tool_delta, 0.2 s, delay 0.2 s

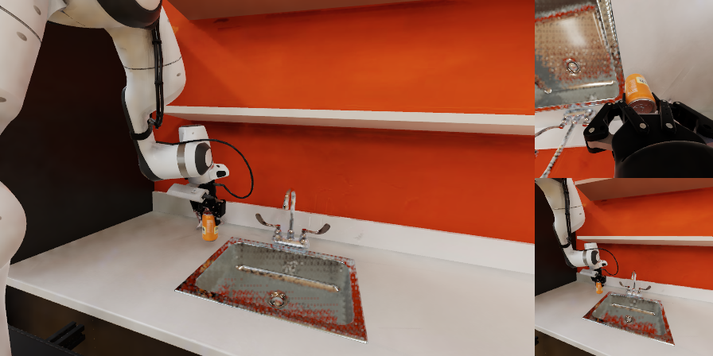R -186 307 788, 11 96 25, -91 0 42, 57. Camera 414, 1 17 98, 100 -6 0

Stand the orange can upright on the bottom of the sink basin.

R537421471501502501460
